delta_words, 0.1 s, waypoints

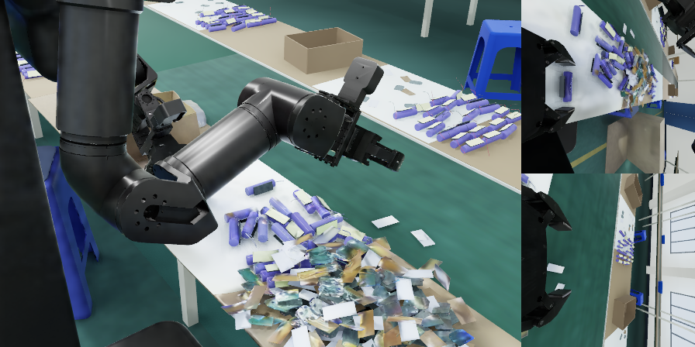R 211 520 943, 58 58 57, 70 1 -72, 107. L -137 628 949, 48 65 -59, -78 0 -63, 83. Camera 655, 0 51 86, 100 0 0

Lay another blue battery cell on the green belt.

L down 10 tipaway 0 open 1
